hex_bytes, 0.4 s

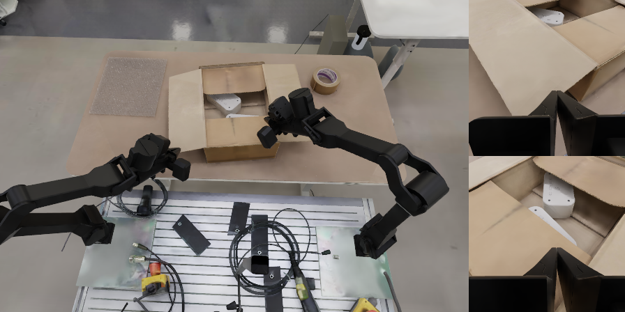R 101 763 509, -57 62 54, 68 -2 73, 0. L -185 783 407, 46 56 69, 85 -8 -51, 0. Camera 904, -1 90 44, 100 1 0

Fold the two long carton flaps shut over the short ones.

800800800800800800FED6857B674F81C824808FFF
